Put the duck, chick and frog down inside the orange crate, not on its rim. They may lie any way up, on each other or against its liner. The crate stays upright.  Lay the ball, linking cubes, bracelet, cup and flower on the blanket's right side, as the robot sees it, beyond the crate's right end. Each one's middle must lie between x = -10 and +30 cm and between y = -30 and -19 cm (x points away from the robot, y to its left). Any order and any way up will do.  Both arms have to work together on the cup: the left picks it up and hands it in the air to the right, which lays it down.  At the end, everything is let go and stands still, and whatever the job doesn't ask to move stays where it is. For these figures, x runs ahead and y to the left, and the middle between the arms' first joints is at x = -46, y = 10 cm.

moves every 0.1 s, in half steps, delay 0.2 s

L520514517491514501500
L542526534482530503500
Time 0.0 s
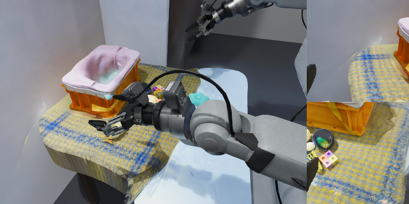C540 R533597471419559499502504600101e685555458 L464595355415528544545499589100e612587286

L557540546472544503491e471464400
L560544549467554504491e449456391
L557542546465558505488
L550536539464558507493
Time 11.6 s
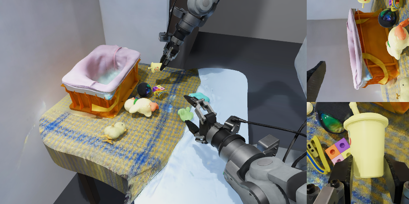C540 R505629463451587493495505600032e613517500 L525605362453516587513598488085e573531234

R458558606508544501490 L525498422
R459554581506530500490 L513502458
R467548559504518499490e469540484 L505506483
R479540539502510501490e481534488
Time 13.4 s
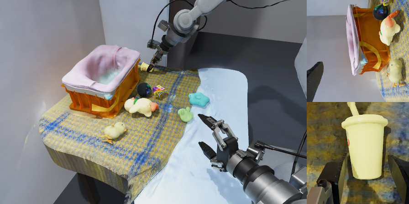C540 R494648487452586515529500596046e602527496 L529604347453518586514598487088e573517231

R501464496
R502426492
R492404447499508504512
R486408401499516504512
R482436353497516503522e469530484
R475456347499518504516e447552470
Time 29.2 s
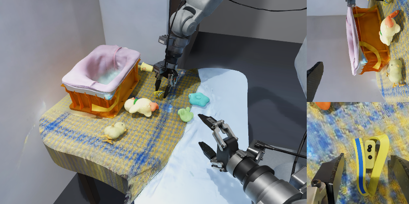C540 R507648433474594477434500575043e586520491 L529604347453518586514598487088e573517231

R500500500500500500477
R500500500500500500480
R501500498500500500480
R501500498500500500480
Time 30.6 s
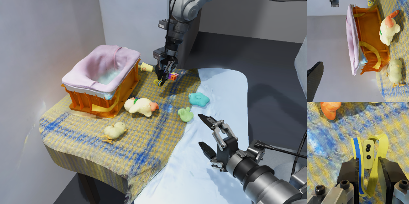C540 R507633434473594477434500575021e589510494 L529604347453518586514598487088e573517231

R501498496
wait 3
R510496528500510500490
R521494559500522500490
R535490595500542500490
R542484606500554500490e591488529
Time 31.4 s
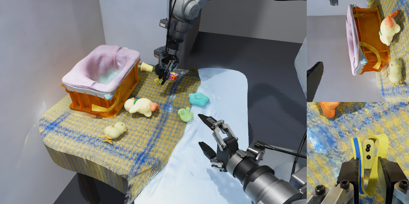C540 R509632440472594480440500580021e595510496 L529604347453518586514598487088e573517231

R547488610500562500490e591492523
R544492604500562500490
R542502604498564499490
R542510604498564499490
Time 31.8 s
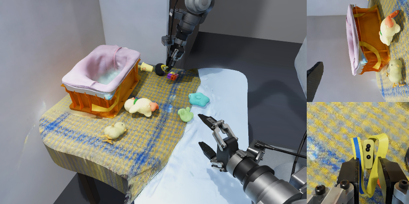C540 R518630465465594495486500599021e613509501 L529604347453518586514598487088e573517231

R540532597500556500490
R537552587500550500490
R529562562501534498490
R521562540501520498490
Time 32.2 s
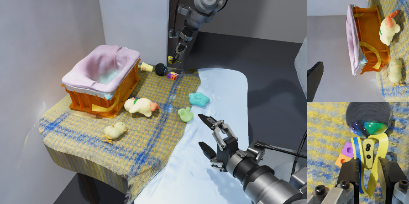C540 R525636483465593508524501597021e620511502 L529604347453518586514598487088e573517231

R512552516501508498490
R510544509
R505530504
R505524504e496516499
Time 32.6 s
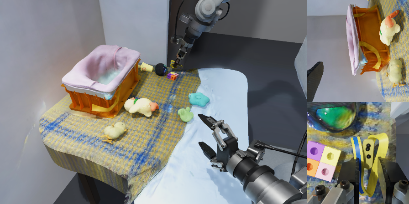C540 R526644486466594510529500596021e618513501 L529604347453518586514598487088e573517231

R503518503501500498516e501514498
R502512501500500500516
R499506502500500500514
R502504501500500500505
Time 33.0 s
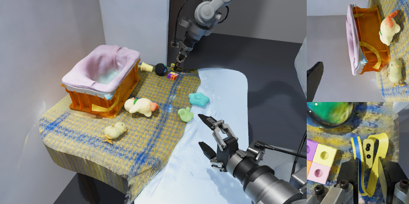C540 R527647487467594510529500596033e617516501 L529604347453518586514598487088e573517231

hold
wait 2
R501464496500498500507
R502426492500498500507
R506414447501494498516
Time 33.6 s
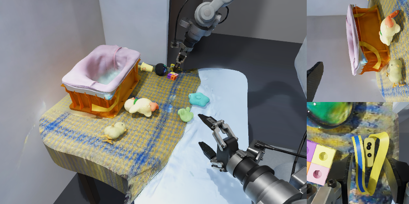C540 R528646487468594510529500596037e619515501 L529604347453518586514598487088e573517231

R516424396497490495512
R528450360494484492523
R531470359497482491518
R536486354497480489528
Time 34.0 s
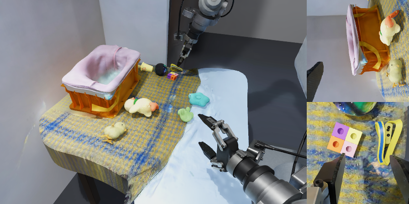C540 R531632472471595508524499597056e622512502 L529604347453518586514598487088e573517231

R535492352495478488519e449528494
R538498357495480488525e442536490
R539502357495484488516
R533500383496488492515
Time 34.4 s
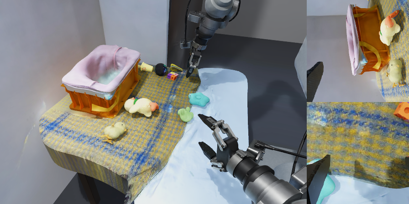C540 R538630445478598504512499599086e613515500 L529604347453518586514598487088e573517231

R525498407497490495507
R515500452
R504500480
hold
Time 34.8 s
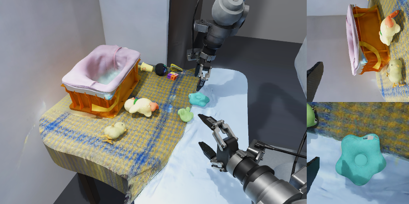C540 R543630426482598501505500600100e603520498 L529604347453518586514598487088e573517231

hold
R503538503500494500500
R507574504500488500500
R518590508501494496500
R515584507
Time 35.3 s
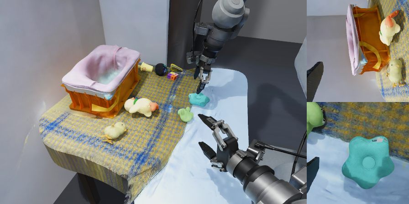C540 R543636426481598499500501600100e601522497 L529604346453518586514598487088e573517231

R507562504
R507546504e501530492
R503522503500500500460e505520497
R502510501500500500460
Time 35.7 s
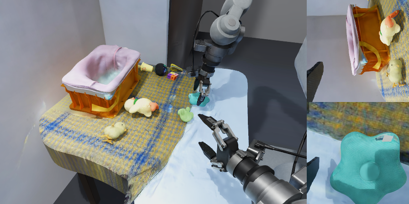C540 R544649427482598500500500600100e599527495 L529604347453518586514598487088e573517231

R499502502500500500460
R499500502500500500460
R499500502500500500460
R499500502502500501460
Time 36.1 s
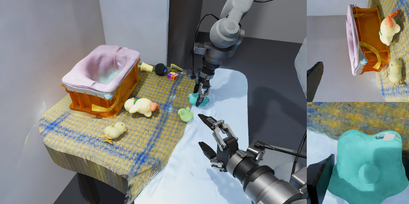C540 R545650427482598500500500600072e600529495 L529604347453518586514598487088e573517231

R499500502502500501460
R501492498
R501484498
R499460497
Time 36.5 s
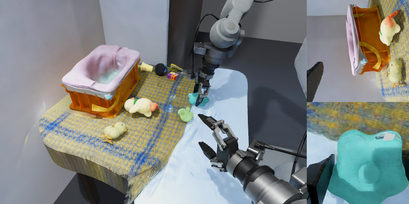C540 R545649427482598501500499600072e600528495 L529604347453518586514598487088e573517231

R496442501
R495430496
R495430496
R495456496
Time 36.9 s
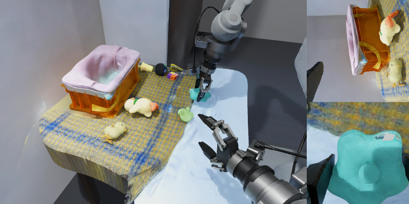C540 R545639427483598501501499600072e602525497 L529604347453518586514598487088e573517231

R494484498
hold
hold
R497502537
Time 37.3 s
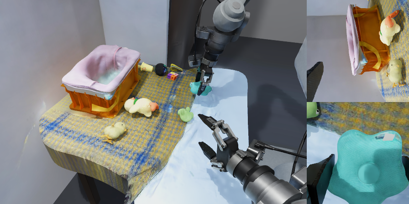C540 R545635427482598500500500600072e605522498 L529604347453518586514598487088e573517231

R493506573500504500490
R487514620502512501490
R484518636500514500490
R485522646503514499490
R483526644503514499490
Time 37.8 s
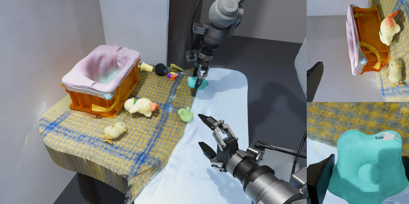C540 R543637445482598499504501600072e614518500 L529604347453518586514598487088e573517231

R486530615502512501490
R491532594504508501490
R499534556
R503536537
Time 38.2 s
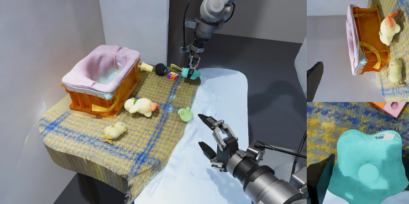C540 R539642467481598502511500599072e621516501 L529604346453518586514598487088e573517231

R503530518
R503524509
R503516503501500498516
R504512501501500498516e484492499
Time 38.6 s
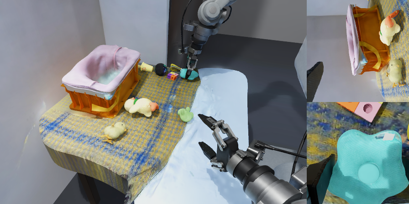C540 R539648472481598502512500599072e619517501 L529604346453518586514598487088e573517231

R502506501501500498514e485490500
R501502504500500500505
hold
hold
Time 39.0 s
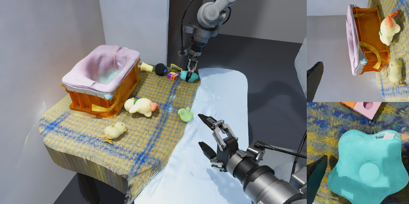C540 R540649472482598502512500599086e618516501 L529604346453518586514598487088e573517231

hold
hold
R498466499500500500505
R497434497500500500505
R464420461501504504500
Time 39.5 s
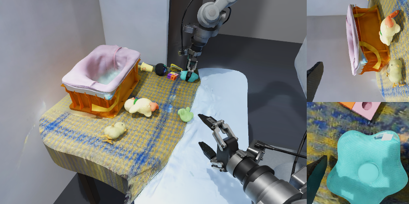C540 R541648473483598503512499599087e618515501 L529604346453518586514598487088e573517231

R437424427500506506500
R419444398499504508500
R415462397501506509500
R417476392499508508500
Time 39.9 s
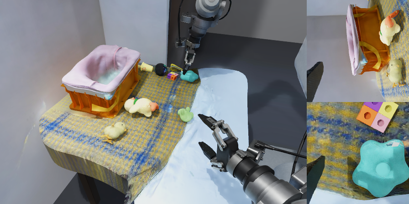C540 R529633460479598505518499598090e611515500 L529604346453518586514598487088e573517231

R417482393501508511500
R419490398501510509500
R422494397501510509500
R418494400501510509500e409552444
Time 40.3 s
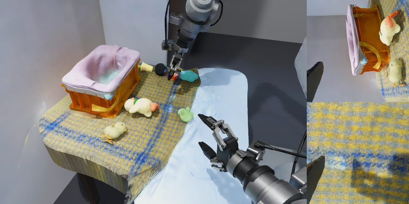C540 R514630442474596507524499597090e594519494 L529604346453518586514598487088e573517231

R421498399500510506500e415558437
R421500399500510506500
R422498404500508506500
R436498423501506504500
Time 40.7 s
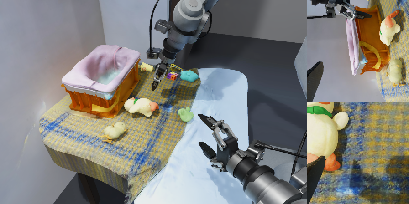C540 R498629422469594511531499595090e576527483 L529604346453518586514598487088e573517231

R451498444e456528448
R475502473e481520473
R491502489
hold
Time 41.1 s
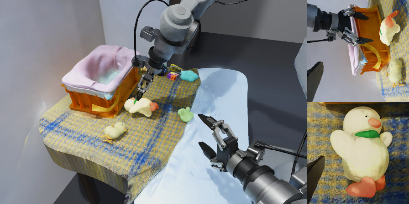C540 R488628410467594512534500594090e566531473 L529604346453518586514598487088e573517231

hold
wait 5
R505534504500494500500
R510570507500486500500
R517588514501490498500
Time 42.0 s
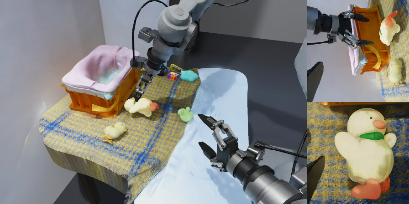C540 R487630409466594511532501595090e566533472 L529604346453518586514598487088e573517231

R513580512
R504556506e510538488
R503542503e509534490
R501522503500500500460
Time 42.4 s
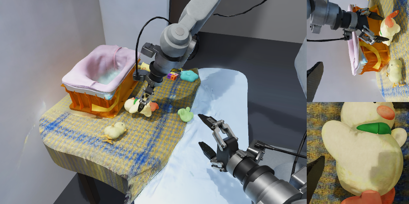C540 R489645411467594510527500596090e567538471 L529604346453518586514598487088e573517231

R500506500500500500460
R498500499500500500460
R498500499500500500460
R498500499500500500460
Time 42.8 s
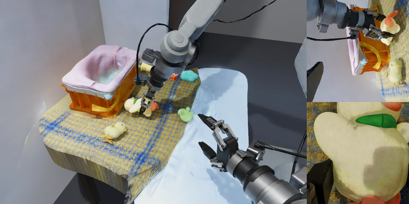C540 R489647411467594510528500596065e568541470 L529604346453518586514598487088e573517231

R500500500500500500460
R500492500
R500482500
R501458498
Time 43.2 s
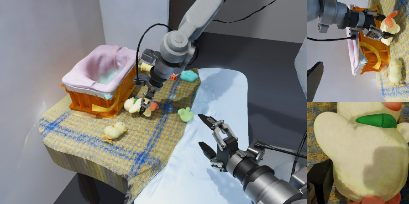C540 R490647411467594510528500596065e568541470 L529604346453518586514598487088e573517231

R501438498
R502428494
R506428494
R504454493e511494512
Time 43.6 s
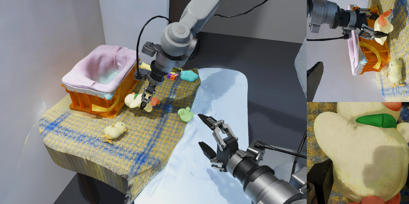C540 R491638411468594510528499596065e569538472 L529604346453518586514598487088e573517231

R499480496e509504505
hold
hold
hold
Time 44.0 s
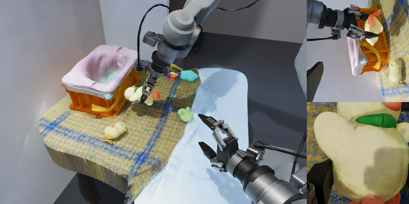C540 R491633410467594510528500596065e570536474 L529604346453518586514598487088e573517231

hold
R507466498
R513434498503504499490
R512392502503508499490
R511372504503508497490
R470382528503510497490
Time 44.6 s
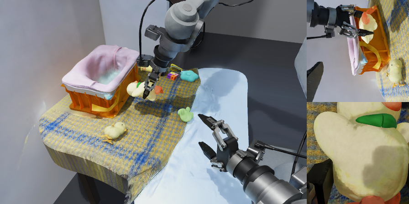C540 R495619411471595513532497595065e569531475 L529604346453518586514598487088e573517231

R430400547506512496490
R398430568508516494490e457432476
R383448570506516494490e449438463
R380472581508516494490
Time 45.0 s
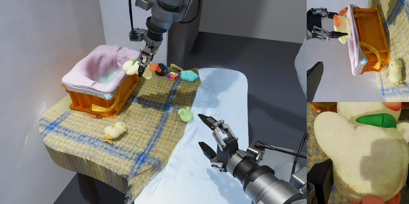C540 R483602419477596518538492592065e563522472 L529604346453518586514598487088e573517231

R379486583508518494490
R387510584506516494490
R391524585506516496490
R427566584505512497490
